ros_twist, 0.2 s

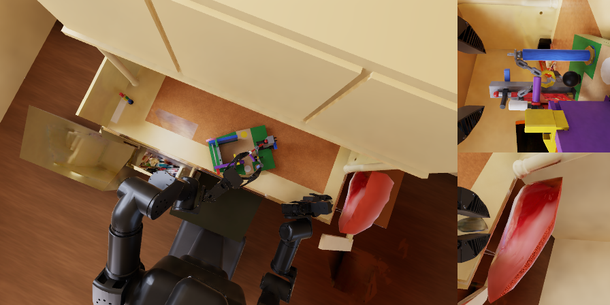R 491 -429 61, 40 -77 -51, -89 -46 1, 22. L 525 -28 200, 86 -48 -17, 49 87 1, 70. Camera 413 46 1126, 11 4 -99, 38 -93 0

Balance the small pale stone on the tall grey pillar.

right_twist: {linear: {x: 0.013, y: 0.032, z: 0.054}, angular: {x: 0.01, y: 0.00, z: 0.28}}
right_gripper: {position: 0.000}
left_twist: {linear: {x: 0.016, y: 0.008, z: -0.001}, angular: {x: -0.24, y: 0.22, z: 0.01}}
left_gripper: {position: 0.070}
